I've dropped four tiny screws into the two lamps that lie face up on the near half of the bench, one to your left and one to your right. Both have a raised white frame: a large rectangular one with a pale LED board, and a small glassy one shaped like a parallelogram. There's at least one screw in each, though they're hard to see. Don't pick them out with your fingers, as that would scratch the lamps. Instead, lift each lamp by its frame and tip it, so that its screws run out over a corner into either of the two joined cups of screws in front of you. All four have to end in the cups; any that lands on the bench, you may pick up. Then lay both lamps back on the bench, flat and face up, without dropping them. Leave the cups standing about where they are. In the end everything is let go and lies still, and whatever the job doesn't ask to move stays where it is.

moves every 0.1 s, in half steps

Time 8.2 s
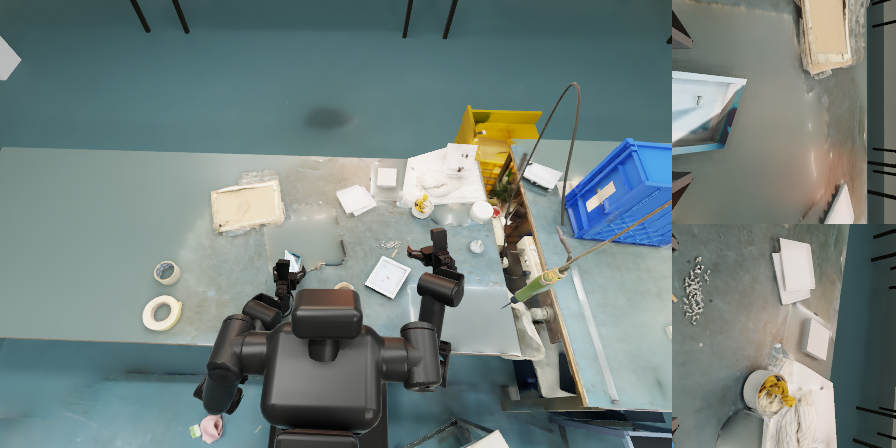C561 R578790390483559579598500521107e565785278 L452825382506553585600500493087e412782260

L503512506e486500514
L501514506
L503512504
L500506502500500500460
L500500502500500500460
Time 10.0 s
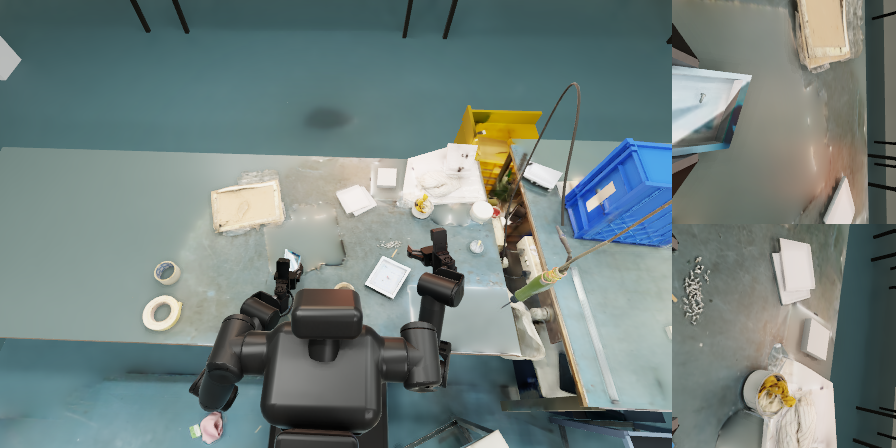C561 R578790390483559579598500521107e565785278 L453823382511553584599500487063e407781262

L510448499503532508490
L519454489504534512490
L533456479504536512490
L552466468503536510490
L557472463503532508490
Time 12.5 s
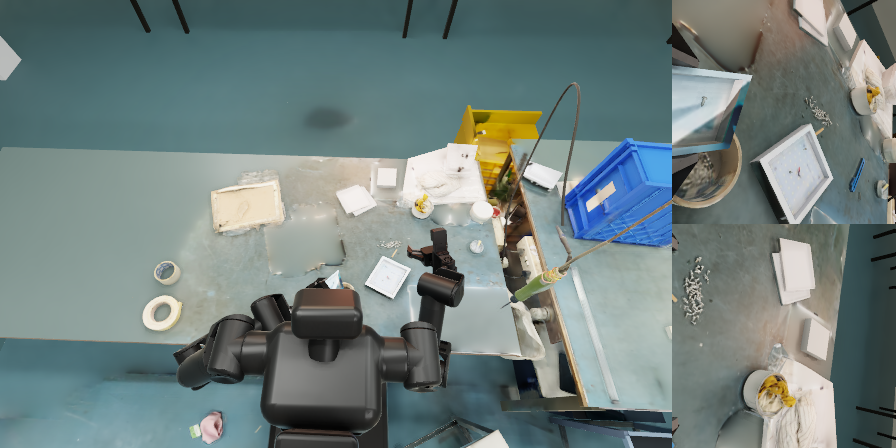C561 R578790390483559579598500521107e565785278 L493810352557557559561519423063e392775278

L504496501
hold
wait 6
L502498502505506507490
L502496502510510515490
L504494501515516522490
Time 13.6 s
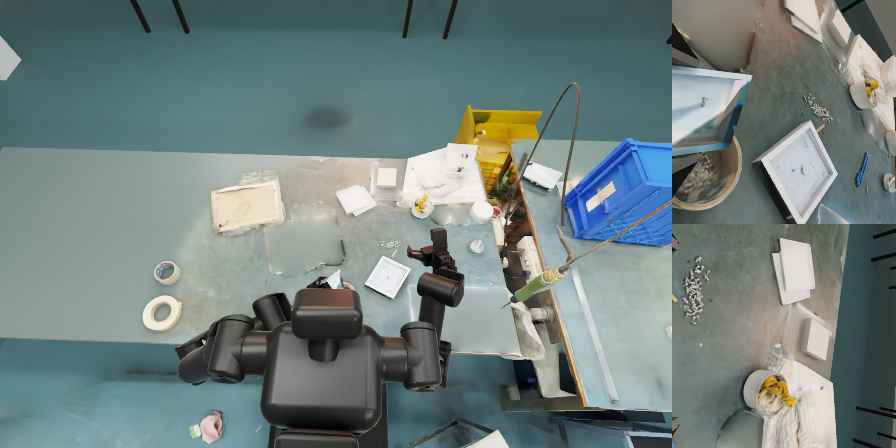C561 R578790390483559579598500521107e565785278 L494809353555558559555527421063e392775282

L508496499518520526490
L510496501520522527490
L508496503518524528490
L507494505518524528490
L505492509522522527490
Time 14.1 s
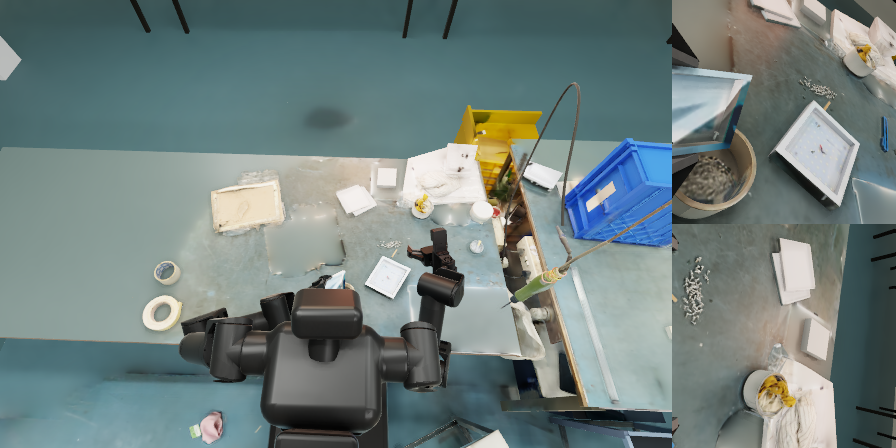C561 R578790390483559579598500521107e565785278 L495809353552562559530551420063e392772298

L507494507522524527490
L507498505520524527490
L505496507522524525490
L509496505522524525490
L507498505520522527490
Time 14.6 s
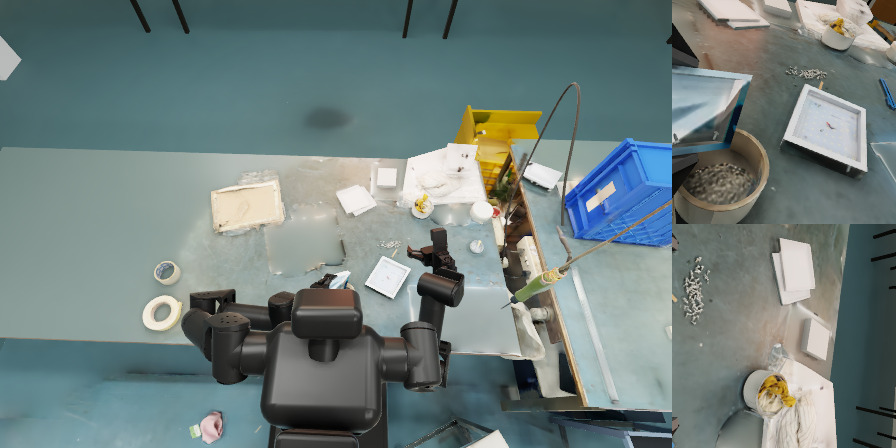C561 R578790390483559579598500521107e565785278 L497808354550563559500569427063e394765316

L509496505520524527490
L509494507522524527490
L507494507522524527490
L509496505522524527490
L509496507522522527490
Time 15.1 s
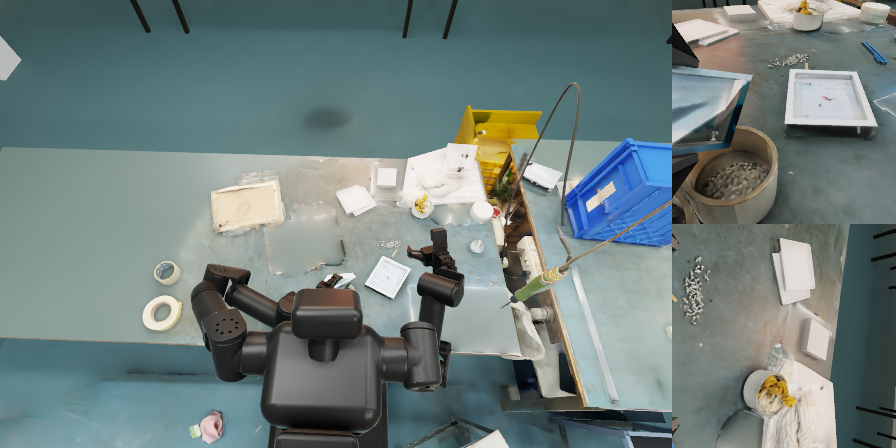C561 R578790390483559579598500521107e565785278 L499807355548564560469576444063e402754334

L511496504524522527490e551458555
L511496504526524525490e552458551
L506502499524524525490
L507500503526522525490
L508500501528520524490
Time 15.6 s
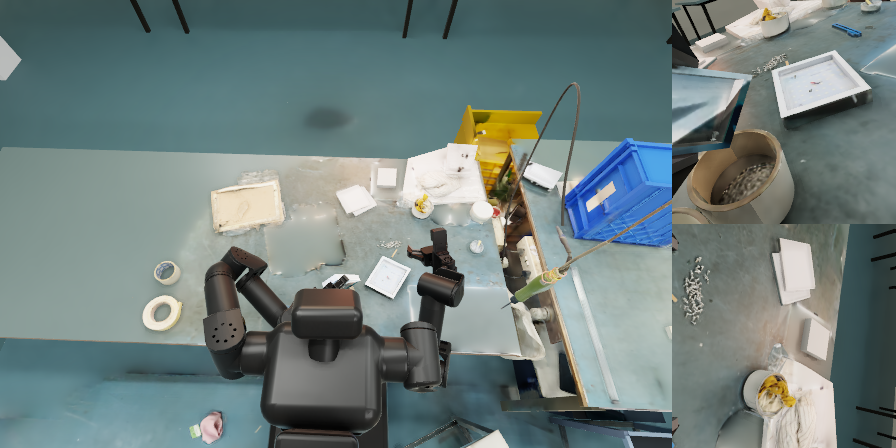C561 R578790390483559579598500521107e565785278 L503805355548561563444577469063e415746344

L503510495528520526490
L503508493530520524490
L506504497529520522490
L505506495531518520490
L508502497533516517490e528508500
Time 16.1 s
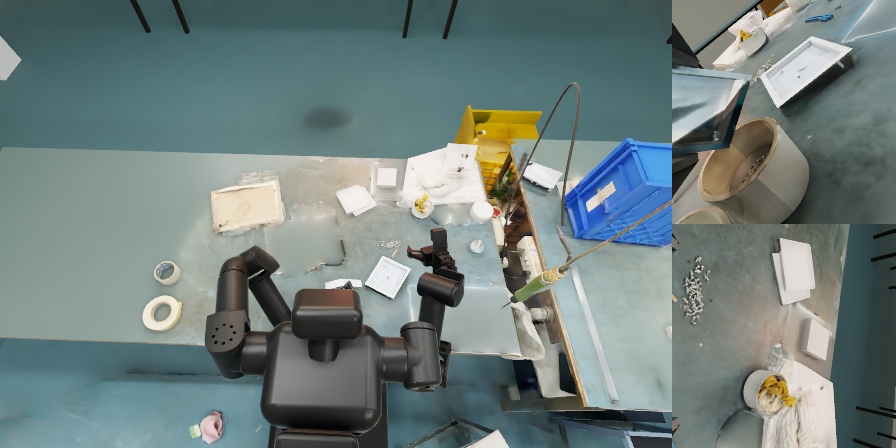C561 R578790390483559579598500521107e565785278 L504805352549553570427568500063e425746347

L505508495533514517490e504524489
L505508493533512517490
L502504498520506509490
L504502497517504506490e471528478
L507500493524506509490e461538471
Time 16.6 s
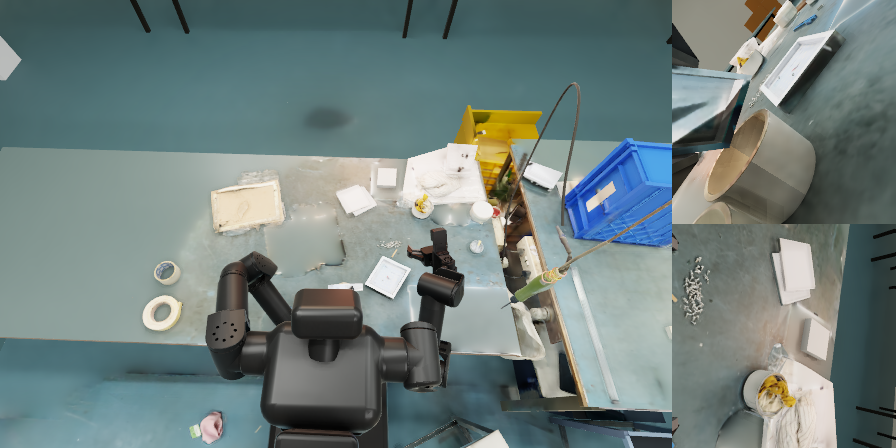C561 R578790390483559579598500521107e565785278 L506806350550541576420556522063e423751344

L498506498515500506490
L501502504
L501500504
hold
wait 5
L496496503497496492490
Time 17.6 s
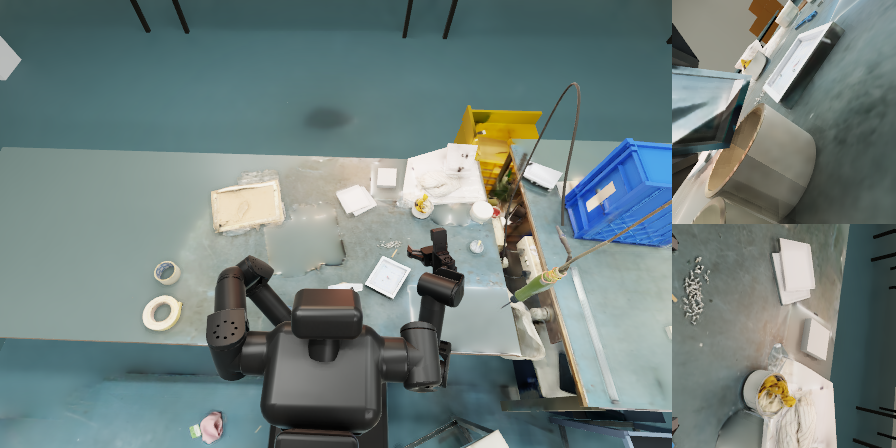C561 R578790390483559579598500521107e565785278 L506806350550539578420555524063e420755341

L494494503494492485490
L487492506490484475490e464538461
L483492509489480469490e456548448
L475496512487478468490
L477494511487480468490
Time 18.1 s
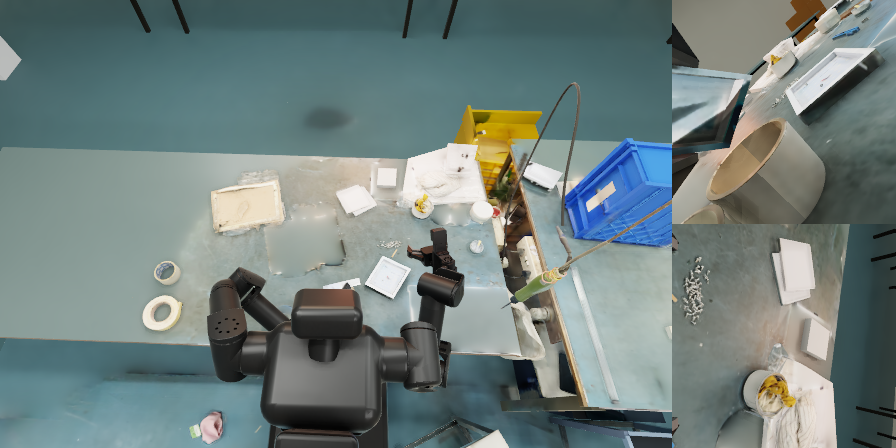C561 R578790390483559579598500521107e565785278 L502804352547533582434574508063e414763332

L474496514487480469490e466534450
L470496517487480469490e464534447
L462500516485478468490
L466496517485478468490
L466500517487480469490e462522447
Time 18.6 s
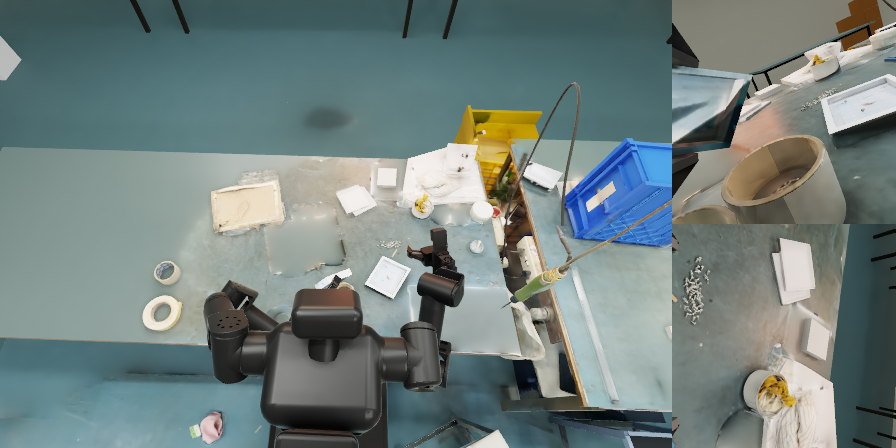C561 R578790390483559579598500521107e565785278 L494803357541529587458590490063e407768323

L462500520487480468490e450522435
L454504519485478468490
L458498520485478466490
L457498522487480466490
L455498527487480466490e452512404
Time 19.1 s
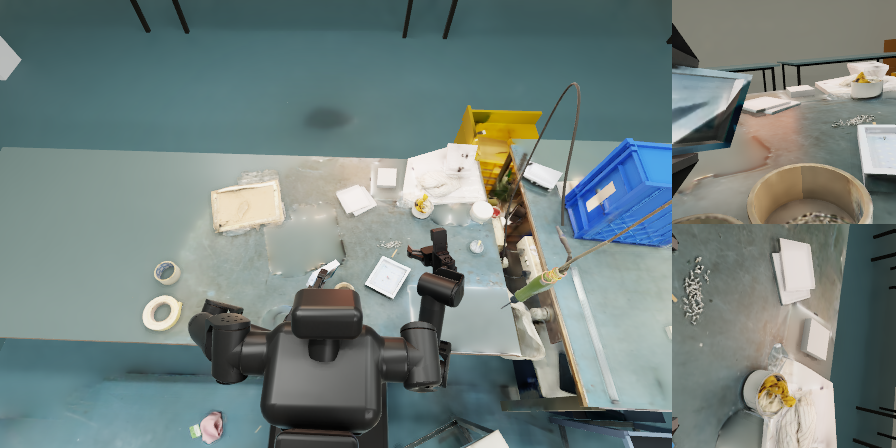C561 R578790390483559579598500521107e565785278 L485803363534528590488596474063e396772307

L451502527487478468490e462512405
L449504528487476468490
L451506527487478466490
L452504529489478465490
L452504529489478467490
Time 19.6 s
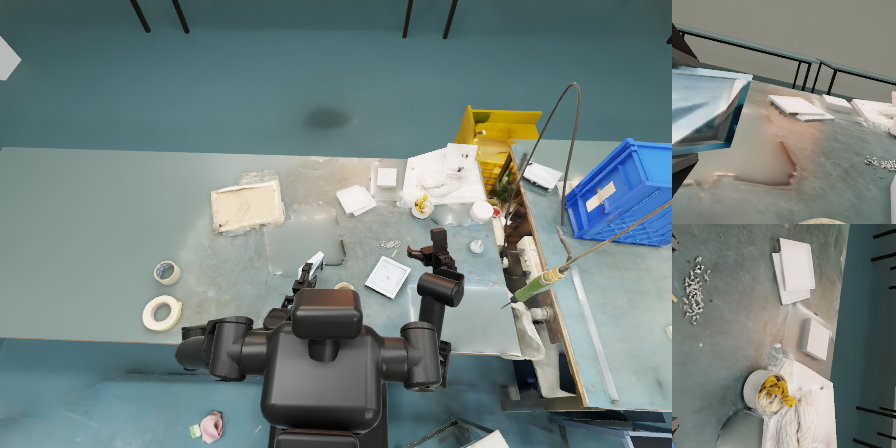C561 R578790390483559579598500521107e565785278 L473806370525530592522591464063e390773289

L456506529489478467490
L455506527489478467490
L457508526489478467490
L459510524489478467490
L461512524489478467490
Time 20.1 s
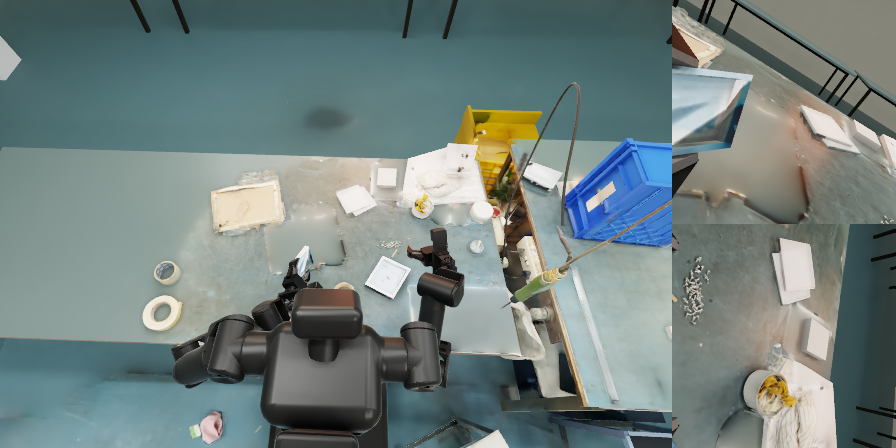C561 R578790390483559579598500521107e565785278 L463809376517534592554575462063e390774278

L463514522489478467490
L465514521489478467490
L468516519489480467490
L472516518489480467490
L476516514489478469490
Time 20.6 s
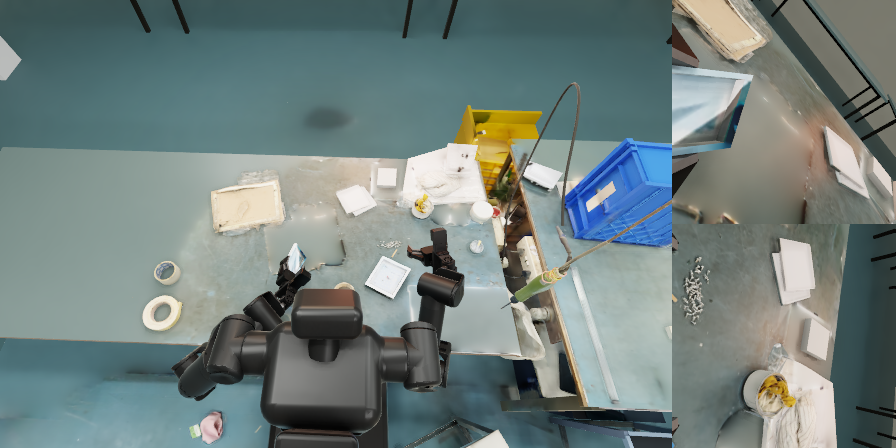C561 R578790390483559579598500521107e565785278 L456813380511540591579552467063e395776270

L478516513489478467490
L483518511489478467490
L483518509489478467490
L491518505489480465490
L491520505489480467490
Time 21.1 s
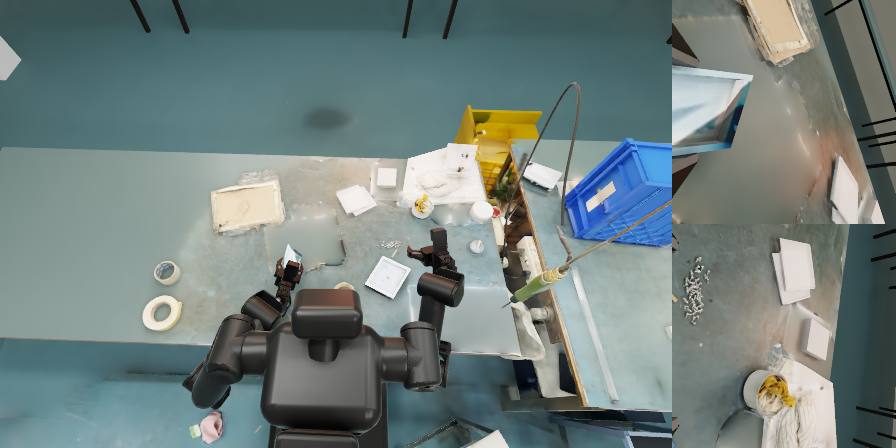C561 R578790390483559579598500521107e565785278 L453819382507547588595524480063e405780264

L495520505489478467490e553516478
L498520502489478467490e552514482
L500520502492484475490
L498518502496490484490
L500514502498494488490
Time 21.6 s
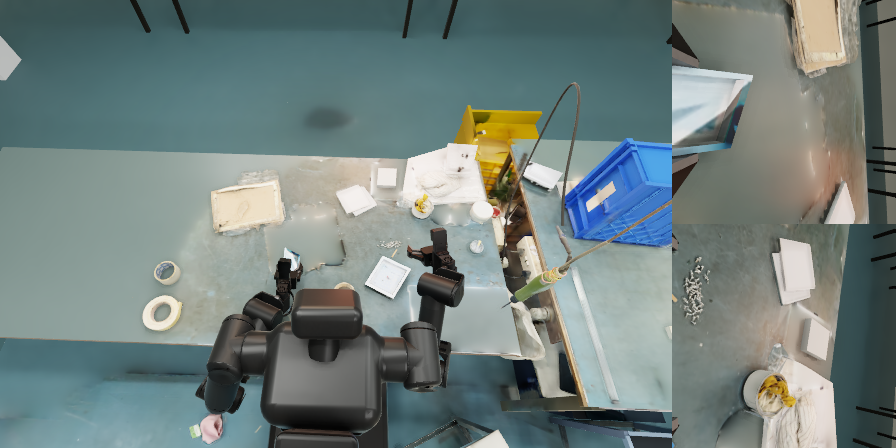C561 R578790390483559579598500521107e565785278 L452824383505552585600503492063e413783260

L502512500499496490490e493500505
L502512500e485498508
L504510501
L508510503
L507504503
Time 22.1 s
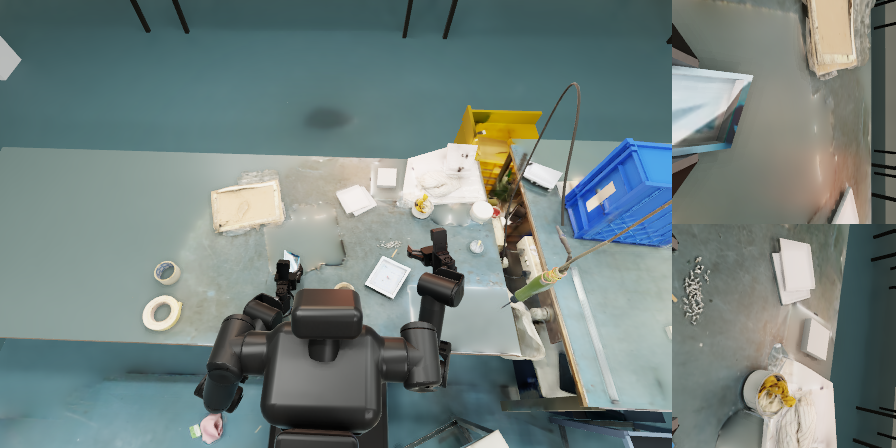C561 R578790390483559579598500521107e565785278 L451828383505553585600500494063e412783261

L507498503
L506498501e489498508
L506498501e489498508
L504498501
L504498501
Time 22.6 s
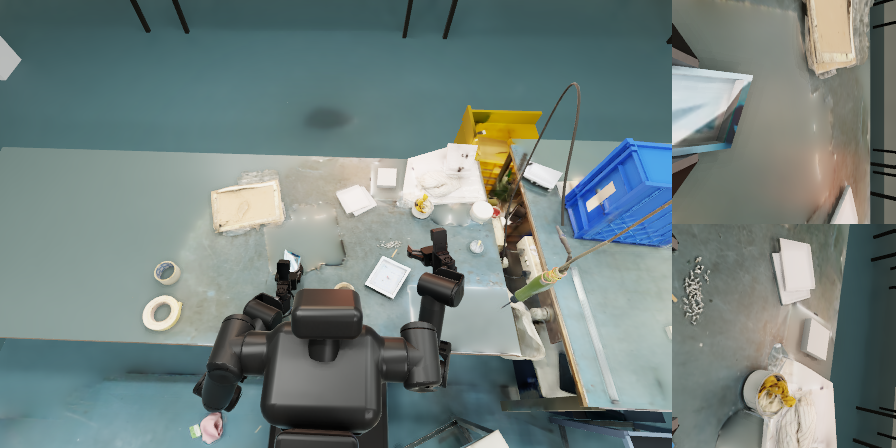C561 R578790390483559579598500521107e565785278 L452828383506553585600500493063e411782262

hold
hold
hold
hold
hold
hold
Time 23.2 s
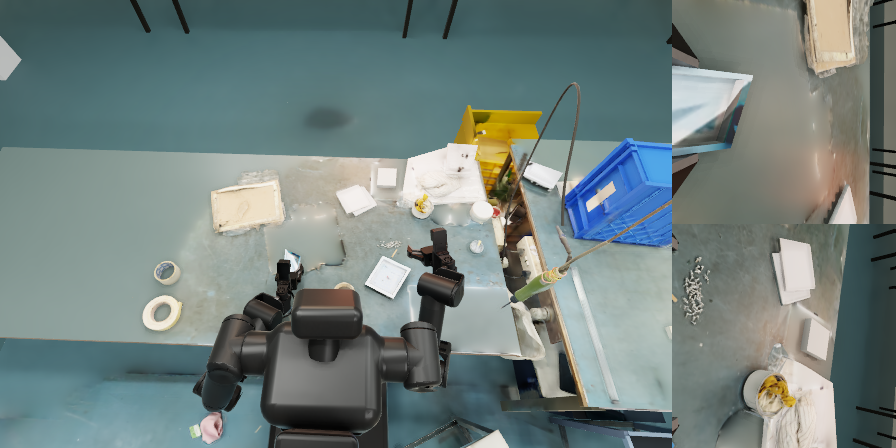C561 R578790390483559579598500521107e565785277 L452828383506553585600499493063e411782262

R489516483498490502485 L500498500500500500523
R479534467497480505485 L500500500500500500523
R479552455493472507466 L500500500500500500520
R479558453493466509475 L500502498498500500506
R486556458493466507462e550480454 L499478492
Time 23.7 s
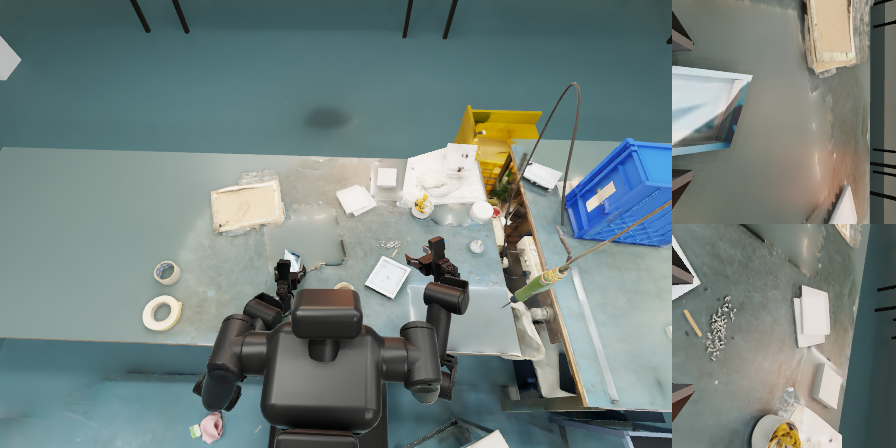C561 R571798383461558571590506544068e568783268 L452827383506553585600499493084e411782262

R489554463491466507475e556478468 L498454488e479492495
R496544472493468505464 L496440474502500500522e473486482
R495536479493474507476 L497444464500500502522
R496526484495480505485 L497456464500500500517
R494522487497478505500 L497464468500500500505
